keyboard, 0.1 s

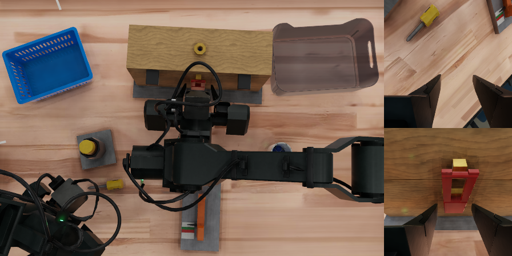R 11 791 156, 5 55 83, 100 -1 -6, 45. L -200 774 -106, 37 91 -21, 73 -42 -54, 43. Camera 858, 0 99 11, 100 0 0

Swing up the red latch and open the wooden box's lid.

R> a1 x6
